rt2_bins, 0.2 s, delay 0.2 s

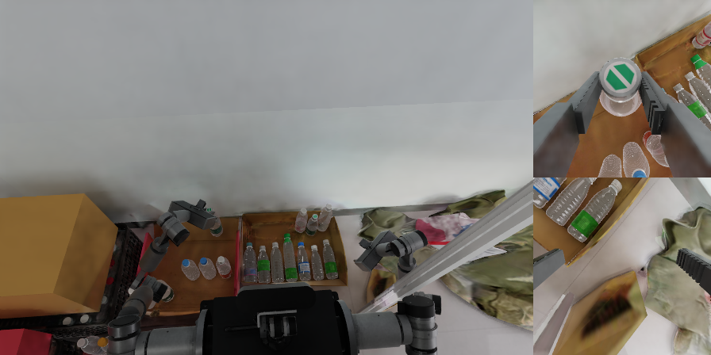R 317 -395 299, 31 1 -95, 64 -74 20, 92. L 511 226 366, 49 -31 -81, -52 -85 1, 28. Camera -85 27 1486, 56 -4 -83, -7 -100 0

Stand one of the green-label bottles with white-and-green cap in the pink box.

0 128 128 128 128 128 128 0 122 171 119 128 128 136 255
